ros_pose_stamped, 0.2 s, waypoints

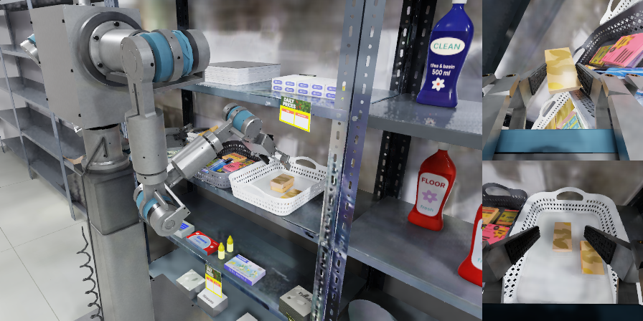R 503 -265 107, 74 12 -66, 16 -99 0, 79. L 462 83 141, 99 -13 -10, -16 -58 -80, 53. Camera -352 -954 551, 65 67 -37, 72 -69 1
right_pose: {position: {x: 0.5029, y: -0.2650, z: 0.1069}, orientation: {x: -0.909, y: -0.073, z: -0.410, w: 0.032}}
right_gripper: {position: 0.0787}
left_pose: {position: {x: 0.4621, y: 0.0829, z: 0.1415}, orientation: {x: -0.640, y: 0.376, z: -0.617, w: 0.264}}
left_gripper: {position: 0.0529}

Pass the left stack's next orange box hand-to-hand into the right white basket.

right_pose: {position: {x: 0.5030, y: -0.2651, z: 0.1070}, orientation: {x: -0.909, y: -0.073, z: -0.410, w: 0.032}}
right_gripper: {position: 0.0801}
left_pose: {position: {x: 0.3919, y: 0.0475, z: 0.1366}, orientation: {x: -0.567, y: 0.485, z: -0.618, w: 0.246}}
left_gripper: {position: 0.0430}
